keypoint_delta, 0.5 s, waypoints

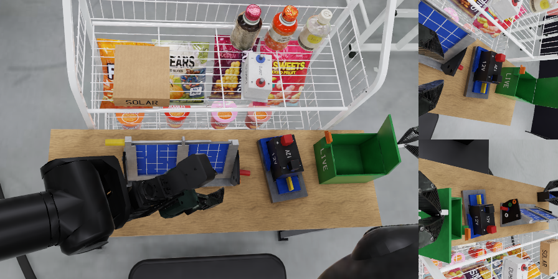R 553 722 254, -70 72 -5, -6 1 100, 8. L 128 776 169, 68 67 30, 41 -1 -91, 32. Camera 854, 13 94 32, 99 -14 0

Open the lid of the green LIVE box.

R558509504484482506484482498 L500499500501501496498501505
